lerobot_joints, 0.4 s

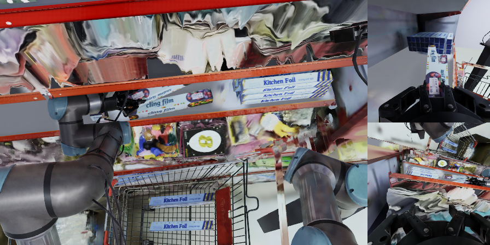R joints 42 -132 94 -76 -68 -34, 321 -391 543, 53 -2 -85, 14 99 7, 87. L joints 69 -47 101 -173 -142 -125, 610 62 68, -1 -84 -54, -100 1 0, 38. Camera 58 162 1226, 32 -16 -94, -45 -89 0
{"right_j1.pos": 42.1, "right_j2.pos": -131.7, "right_j3.pos": 94.1, "right_j4.pos": -76.1, "right_j5.pos": -67.5, "right_j6.pos": -34.1, "right_grip.pos": 100, "left_j1.pos": 68.5, "left_j2.pos": -47.1, "left_j3.pos": 101.2, "left_j4.pos": -173.2, "left_j5.pos": -141.7, "left_j6.pos": -125.1, "left_grip.pos": 43}

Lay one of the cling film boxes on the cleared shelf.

{"right_j1.pos": 42.1, "right_j2.pos": -131.7, "right_j3.pos": 94.1, "right_j4.pos": -76.1, "right_j5.pos": -67.5, "right_j6.pos": -34.1, "right_grip.pos": 100, "left_j1.pos": 64.1, "left_j2.pos": -46.9, "left_j3.pos": 108.3, "left_j4.pos": -201.8, "left_j5.pos": -122.4, "left_j6.pos": -156.1, "left_grip.pos": 0}
